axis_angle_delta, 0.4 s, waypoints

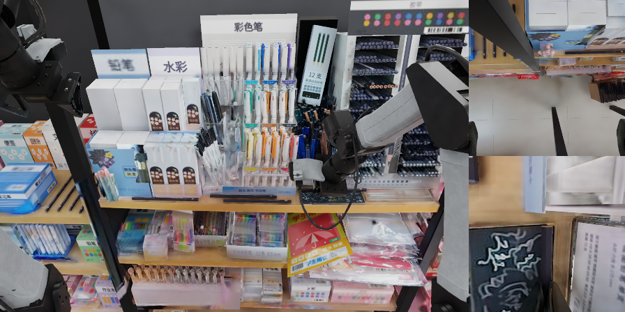R 417 -174 16, 42 24 -87, 90 3 44, 7. L 272 357 315, 44 1 -90, -1 -100 -1, 98. Camera -251 -6 570, 83 5 -56, 5 -100 -3

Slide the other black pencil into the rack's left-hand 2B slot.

right position: -1.5 -0.1 1.5; rotation: -0.37 0.93 -0.06 2.4; gripper: 0.0
left position: 0.0 0.0 0.0
